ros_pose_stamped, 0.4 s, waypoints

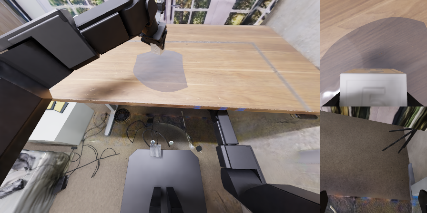R 607 -275 -200, 84 -9 -53, 1 -98 19, 99. L 682 45 77, 42 -25 -87, -47 -88 3, 50. Base. Camera 217 25 315, 50 1 -87, 2 -100 0
right_pose: {position: {x: 0.6069, y: -0.2752, z: -0.1997}, orientation: {x: 0.873, y: 0.048, z: 0.478, w: 0.081}}
right_gripper: {position: 0.0988}
left_pose: {position: {x: 0.6819, y: 0.0451, z: 0.0770}, orientation: {x: 0.938, y: -0.233, z: 0.244, w: 0.074}}
left_gripper: {position: 0.0503}
base: {forward: 0.0000, left: 0.0000, turn_left: 0.000}

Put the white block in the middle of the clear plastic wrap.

left_pose: {position: {x: 0.6471, y: 0.0337, z: 0.0706}, orientation: {x: 0.931, y: -0.260, z: 0.245, w: 0.080}}
left_gripper: {position: 0.0101}
